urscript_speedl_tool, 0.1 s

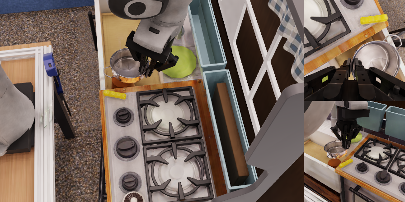R -14 788 522, -21 97 -10, -90 -16 40, 7. Camera 803, 0 88 48, 100 0 0

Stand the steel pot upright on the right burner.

speedl(in_tool([0.000, 0.000, 0.000, 0.00, 0.00, 0.00]), a=5)
rq_move(255)
